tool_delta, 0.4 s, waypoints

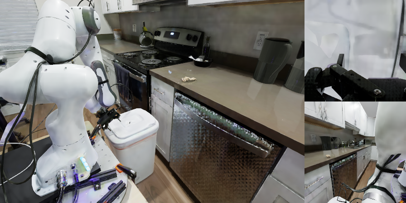R -265 667 835, 39 88 27, -71 47 -53, 88. Camera 360, 0 49 87, 100 0 0

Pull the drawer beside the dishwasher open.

R504491471502501503500
